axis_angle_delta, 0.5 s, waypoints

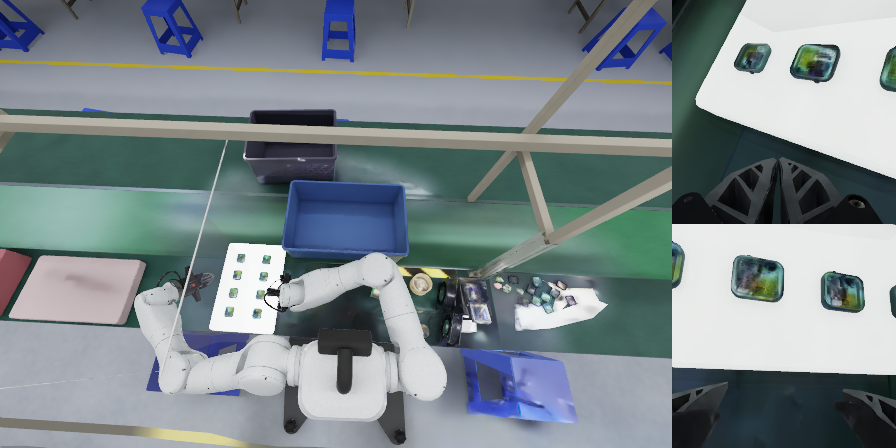R 265 264 73, 23 40 -89, 97 -1 24, 77. L 311 583 77, 54 -39 -75, -84 -34 -42, 0. Camera 37 17 1267, 42 2 -91, 5 -100 0

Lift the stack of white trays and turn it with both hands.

right position: 0.0 0.0 0.0; rotation: -0.74 -0.24 -0.63 0.1; gripper: 7.8
left position: 0.1 0.8 -0.3; rotation: 0.55 -0.83 -0.09 0.2
